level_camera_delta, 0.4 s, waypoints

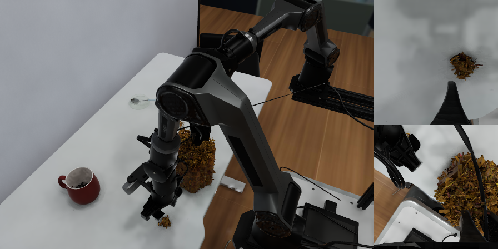R 24 579 527, -12 99 -9, -15 7 99, 18. L -61 712 386, 1 100 0, 60 0 80, 51. Camera 780, 0 71 71, 100 0 0

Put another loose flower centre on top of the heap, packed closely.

R500499494500499500484 L499502499500501500501
